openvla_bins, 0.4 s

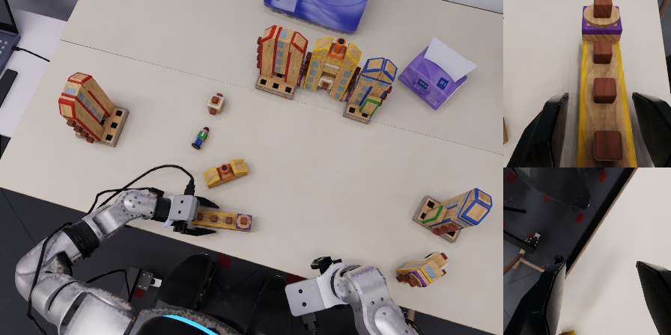R 128 212 714, -18 25 95, -29 -94 19, 55. L -84 112 836, 86 24 45, -12 95 -29, 49. Camera 857, 0 -29 -96

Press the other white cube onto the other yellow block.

94 120 135 124 112 146 171 120 125 120 127 128 127 151
